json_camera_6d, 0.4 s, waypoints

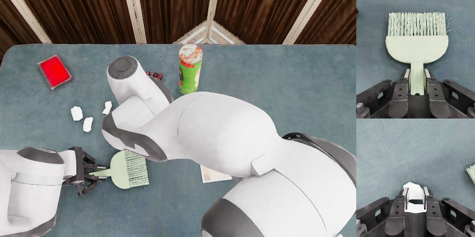R -125 3 894, 0 36 93, -37 87 -34, 23. L -246 173 828, 51 21 83, 20 91 -36, 21. Camera 859, 0 -36 -93
{"right": {"position": [-0.125, 0.003, 0.894], "rotation": [0.931, 0.341, -0.132, -0.365, 0.868, -0.337], "gripper": 0.023}, "left": {"position": [-0.246, 0.173, 0.828], "rotation": [0.836, -0.352, -0.422, 0.205, 0.912, -0.355], "gripper": 0.021}}

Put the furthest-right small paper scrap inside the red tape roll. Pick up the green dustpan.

{"right": {"position": [-0.100, -0.012, 0.837], "rotation": [0.931, 0.340, -0.131, -0.364, 0.868, -0.338], "gripper": 0.000}, "left": {"position": [-0.253, 0.153, 0.788], "rotation": [0.837, -0.352, -0.420, 0.205, 0.912, -0.356], "gripper": 0.000}}
